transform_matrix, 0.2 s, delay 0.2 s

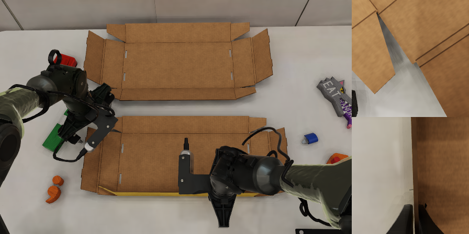R 157 -88 34, 1 2 -100, 100 -1 1, 3. L 335 218 26, 2 0 -100, -81 58 -1, 100. Camera -9 -11 857, 40 2 -92, 0 -100 -2
right matrix: 0.006 1.000 0.015 0.157 1.000 -0.006 0.020 -0.088 0.020 0.015 -1.000 0.034; gripper: 0.003
left matrix: -0.585 -0.811 0.017 0.335 -0.811 0.585 0.000 0.218 -0.010 -0.014 -1.000 0.026; gripper: 0.100

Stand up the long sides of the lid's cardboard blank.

right matrix: 0.006 1.000 -0.002 0.153 1.000 -0.006 -0.005 -0.094 -0.005 -0.002 -1.000 0.024; gripper: 0.000
left matrix: -0.578 -0.816 0.006 0.331 -0.816 0.578 0.000 0.218 -0.004 -0.005 -1.000 0.016
